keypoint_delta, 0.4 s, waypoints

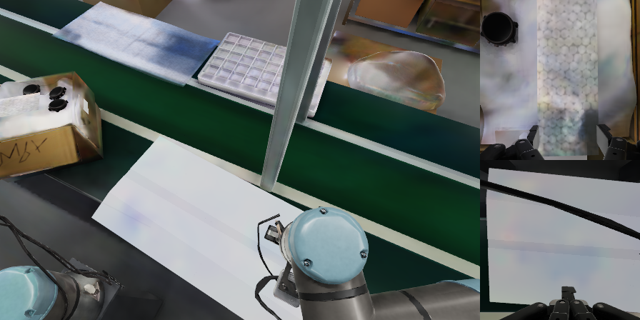R 119 574 120, 8 98 20, -91 -1 42, 0. L -733 544 451, 0 100 0, 28 0 -96, 69. Camera 759, 1 87 50, 100 -1 0

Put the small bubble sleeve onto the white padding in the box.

R499500500501500500501500500 L499504500488501537511500460
